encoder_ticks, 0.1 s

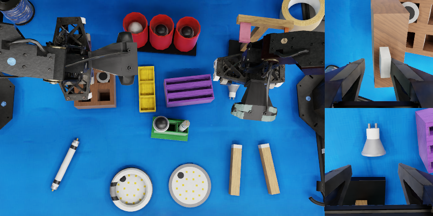R joints -9 -5 42 1 53 -94, 44 -197 65, -1 0 -100, 10 99 0, 52. L joints -1 -6 26 22 74 -11, 68 166 162, 37 3 -93, -93 -4 -37, 26. Camera -145 21 757, 17 -4 -98, -1 -100 4
1946,1994,2525,2062,2648,973,52,2033,1976,2344,2301,2888,1924,26

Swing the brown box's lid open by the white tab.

1946,1994,2525,2062,2648,971,51,2170,1980,2322,2181,2860,2098,24
